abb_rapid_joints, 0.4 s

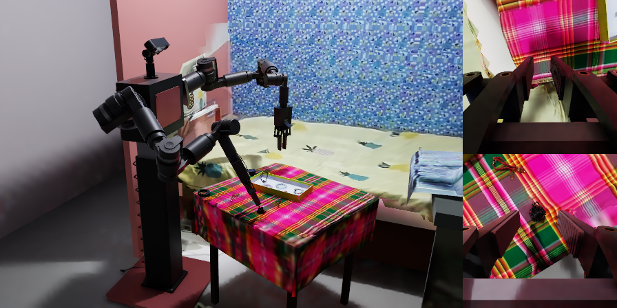R joints -50 50 60 -114 50 86 38, 495 -163 66, 38 23 -90, 53 -85 1, 52. L joints 2 30 -8 -97 -98 82 -26, 482 358 132, 1 0 -100, -57 -82 0, 24. Camera 930 -1681 847, -32 88 -34, 94 34 0
T_ROB_R: MoveAbsJ [-49.8,50.4,59.7,-113.8,50.3,85.5,38.3], vmax, fine, tool0;
T_ROB_R: g_MoveTo 52.0;
T_ROB_L: MoveAbsJ [1.6,30.3,-8.2,-97.3,-97.9,81.9,-26.1], vmax, fine, tool0;
T_ROB_L: g_MoveTo 24.0;

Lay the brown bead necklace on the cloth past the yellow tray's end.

T_ROB_R: MoveAbsJ [-48.3,51.3,57.1,-110.7,49.5,83.1,37.9], vmax, fine, tool0;
T_ROB_R: g_MoveTo 53.1;
T_ROB_L: g_MoveTo 24.8;
